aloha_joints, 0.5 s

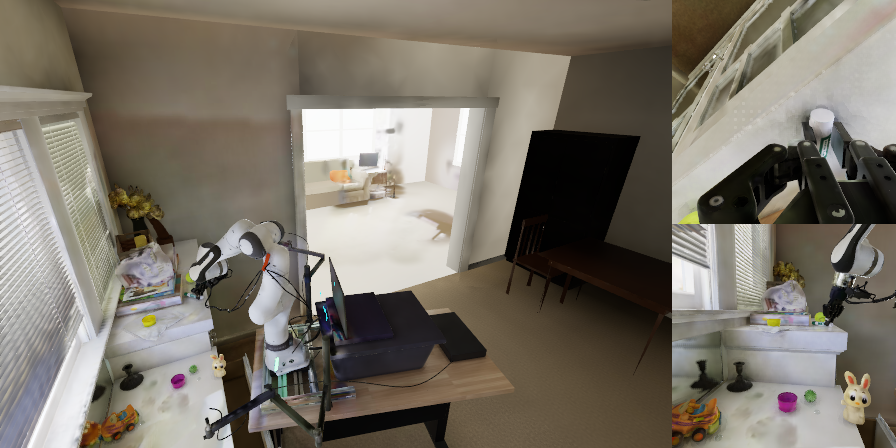R joints -43 -11 5 -147 11 156 -20, 410 -315 17, 30 -16 -94, 45 89 0, 21. Camera -70 1235 1011, -16 -91 -37, -98 18 0
[-0.745, -0.193, 0.082, -2.573, 0.194, 2.728, -0.343, 0.23]

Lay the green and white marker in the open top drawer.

[-0.770, -0.286, 0.085, -2.577, 0.145, 2.649, -0.311, 0.00]
